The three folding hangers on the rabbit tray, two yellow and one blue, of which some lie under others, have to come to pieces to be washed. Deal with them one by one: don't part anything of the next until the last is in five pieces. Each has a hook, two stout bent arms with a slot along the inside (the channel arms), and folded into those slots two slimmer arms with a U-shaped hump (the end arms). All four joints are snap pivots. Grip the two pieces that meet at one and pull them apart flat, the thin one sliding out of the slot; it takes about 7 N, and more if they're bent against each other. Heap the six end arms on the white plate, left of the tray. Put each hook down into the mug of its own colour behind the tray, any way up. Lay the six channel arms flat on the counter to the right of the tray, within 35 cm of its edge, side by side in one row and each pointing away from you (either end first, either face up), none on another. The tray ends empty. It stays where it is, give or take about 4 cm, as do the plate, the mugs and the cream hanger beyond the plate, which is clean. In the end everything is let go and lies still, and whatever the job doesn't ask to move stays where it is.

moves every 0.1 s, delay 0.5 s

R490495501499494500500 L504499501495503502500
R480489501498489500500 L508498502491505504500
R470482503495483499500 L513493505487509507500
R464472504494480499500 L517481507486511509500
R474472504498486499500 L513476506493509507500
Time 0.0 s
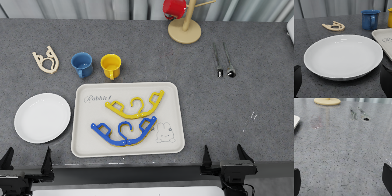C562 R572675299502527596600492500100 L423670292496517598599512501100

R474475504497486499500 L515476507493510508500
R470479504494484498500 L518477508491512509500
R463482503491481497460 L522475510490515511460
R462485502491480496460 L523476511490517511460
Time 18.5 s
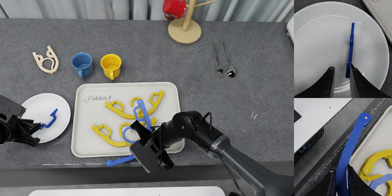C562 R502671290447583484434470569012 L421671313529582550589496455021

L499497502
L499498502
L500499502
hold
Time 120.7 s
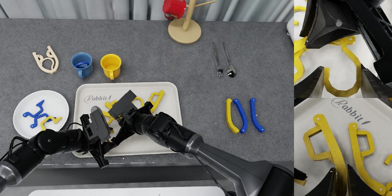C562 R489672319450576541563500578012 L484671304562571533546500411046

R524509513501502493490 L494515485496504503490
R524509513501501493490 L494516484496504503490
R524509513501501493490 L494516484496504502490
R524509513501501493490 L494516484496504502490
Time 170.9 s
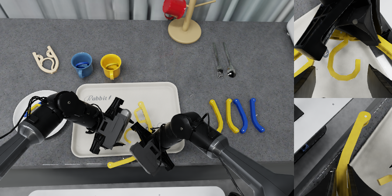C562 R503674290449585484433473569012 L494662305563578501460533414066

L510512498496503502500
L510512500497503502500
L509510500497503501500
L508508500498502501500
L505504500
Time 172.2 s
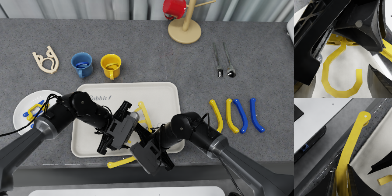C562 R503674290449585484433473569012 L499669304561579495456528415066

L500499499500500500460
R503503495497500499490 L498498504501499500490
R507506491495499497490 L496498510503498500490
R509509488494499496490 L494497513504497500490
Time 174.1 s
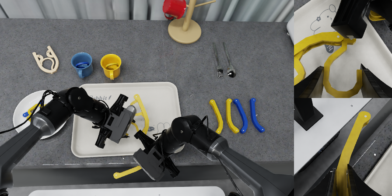C562 R508678283456586475430484569012 L496668310560580501459532414046

R504503495497500498490 L496498505
R503502495497500498490 L497499504
R503501497 L497500502
R502501498 L498501500
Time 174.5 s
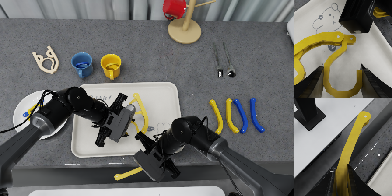C562 R508678283456586474429485569012 L496668311560580503460533414046

hold
hold
hold
hold
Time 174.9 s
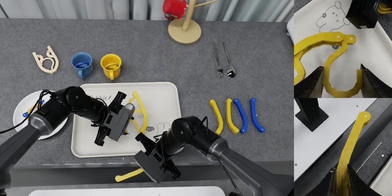C562 R509679282457586472429487569012 L495667312560580505461535415046

R505498503499505500490 L498501499497496498490
R510495505499511501490 L496502499496492497490
R516491508499517502490 L495503498493486495490
R519487508500521503490 L495503497491482494490
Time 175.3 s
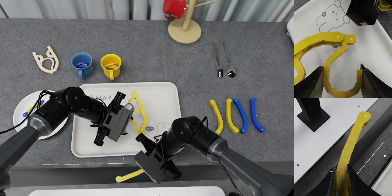C562 R509679281458586472429488569012 L495667312560580506461535415046

R519486509499524504490 L494502494490480493490
R518487509499525504490 L494501493489479493490
R518489511499525504490 L494500493489479493490
R518490512499525504490 L494500494489479492490
R517492515499525504490 L493501496489479492490
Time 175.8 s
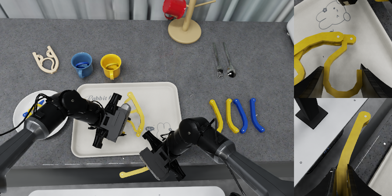C562 R514677283455586476438489578012 L493669312561579508470533411046

R517494517499525504490 L493502497489478493490
R517497519499526504490 L493503496489478493490
R517498522500526504490 L494504495489479493490
R518499526501526504490 L496504494490481493490
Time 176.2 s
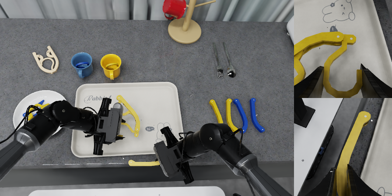C562 R521674286448585489462488592012 L490669309564576515493525403046

R519499530501527504490 L497504494490482494490
R520499531501527504490 L498504495492486495490
R520500532501527504490 L499504496493488496490
R521500532502527504490 L500504497494491497490
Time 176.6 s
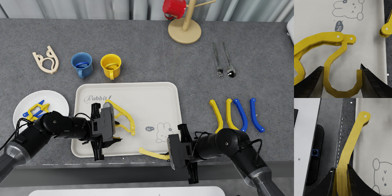C562 R528673289445583502488489599012 L487669307564573523518515403046

R521499533502527504490 L500503497494492497490
R522498533502527504490 L501503498496495498490
R523498533502527503490 L502503499497498499490
R523498532502527503490 L503503500
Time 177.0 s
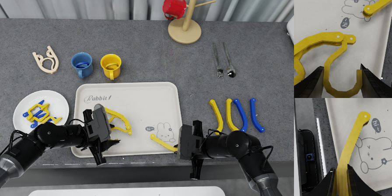C562 R535673296445582516516491598012 L485670305564571530537506407046

R524498531502528504490 L503503500
R525498530501528503490 L503503500
R527497529501528502490 L503503500
R527496528501528501490 L502503500
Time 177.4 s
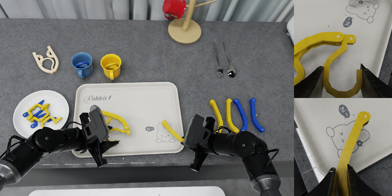C562 R541674303449581530542493590012 L484670304563570532544502410046

R528495529501528500490 L502503501
R528494529502528500490 L502501501
R528491530504527500490
R527495529506526500490
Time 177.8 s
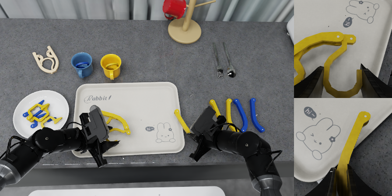C562 R547674310456580542566496575012 L484670304563570532544501410046

R527498530507525501490
R521505526507518500490
R515510521507512499490
R511511518507507497490
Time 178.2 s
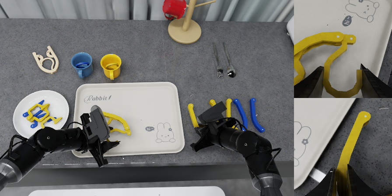C562 R555674314469582549585501553012 L484671304563571531544500410046

R509505517507504497490
R507502516508503497490
R506500516508501497490
R506501515507501496490
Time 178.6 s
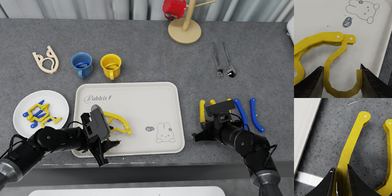C562 R560677318479581554595504531012 L484671305563571532544500410046

R507498515507500496490
R507500514506501496490
R506503512506500496490
R506505512505500496490
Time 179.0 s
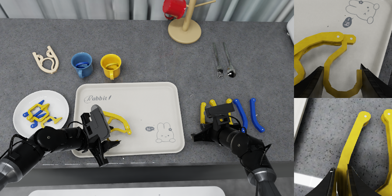C562 R561682319481581555596505527012 L485671305563571532544500410046

R506504511504500496490
R506503509503500496490
R505502507503501496490
R505502507503501496490
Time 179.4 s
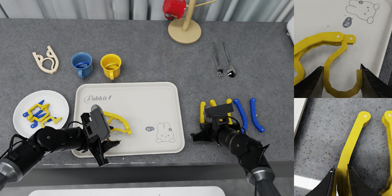C562 R561683320481580557596504527012 L485671305563571532544500410046

R506502507503501497490
R506502507503500497490
R505501506502500497490
R504501504
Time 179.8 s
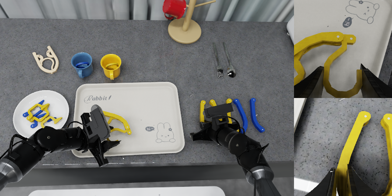C562 R561683321481579558596503527012 L484671305563571532544500410046

R503500502
R502499501
hold
hold
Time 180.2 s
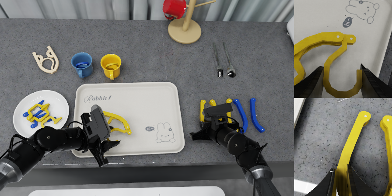C562 R562684322482578560596501528012 L484671305563571532544500410046

R501499500500500500514
R500499500500500500513
R500499501500500500509
R500496502
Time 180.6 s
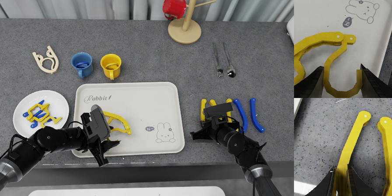C562 R562684323483578560596500527012 L484671305563571532544500410046

R500496503
R500496503
R500496503
R500496502
R499485498507500500500
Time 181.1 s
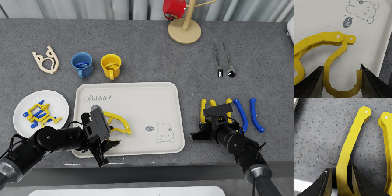C562 R562685322483579559596500527023 L484671305563571532544500410046

R497475494511499499500
R484470490513495500500
R471472488511490501500
R461480490506486502505
R457487492502485502505
R467491496501489501500
